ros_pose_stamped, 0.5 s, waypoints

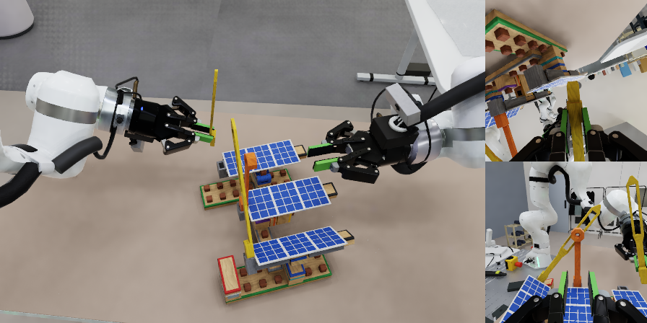R 442 -130 231, -31 95 1, 95 31 2, 30. L 553 96 160, 12 -92 -38, 96 1 28, 19. Camera 7 -29 738, 63 5 -77, 8 -100 0
right_pose: {position: {x: 0.4419, y: -0.1296, z: 0.2310}, orientation: {x: -0.406, y: -0.575, z: -0.424, w: 0.570}}
right_gripper: {position: 0.0303}
left_pose: {position: {x: 0.5531, y: 0.0964, z: 0.1603}, orientation: {x: 0.637, y: 0.535, z: -0.298, w: 0.469}}
left_gripper: {position: 0.0195}

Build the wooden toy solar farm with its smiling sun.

right_pose: {position: {x: 0.4419, y: -0.1296, z: 0.2309}, orientation: {x: -0.406, y: -0.575, z: -0.424, w: 0.570}}
right_gripper: {position: 0.0308}
left_pose: {position: {x: 0.5226, y: 0.0806, z: 0.1733}, orientation: {x: 0.501, y: 0.640, z: -0.332, w: 0.479}}
left_gripper: {position: 0.0004}
